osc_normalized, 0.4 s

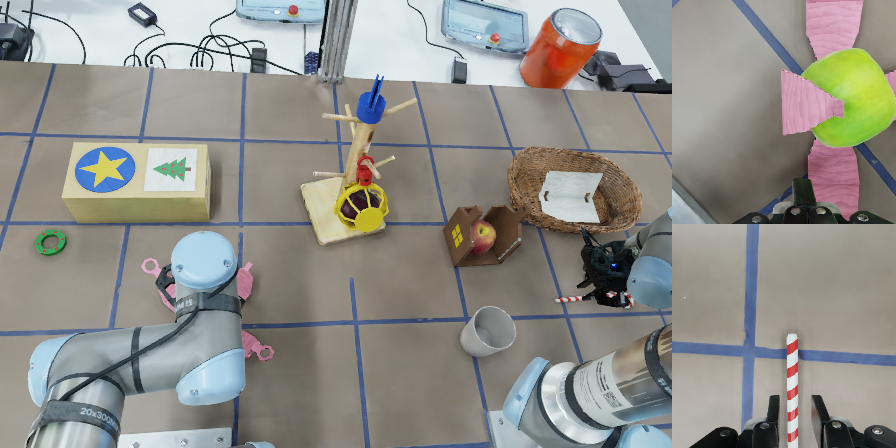R 353 -516 51, 0 0 -100, 100 7 0, 25. L 255 271 106, -3 1 -100, 78 -63 -3, 1. Camera 1 199 954, 49 -16 -86, -8 -99 14

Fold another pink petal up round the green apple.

[0.000, 0.000, 0.000, 0.000, 0.000, 0.000, 0.41, -0.093, -0.104, -0.036, 0.025, 0.017, 0.000, 1.00]
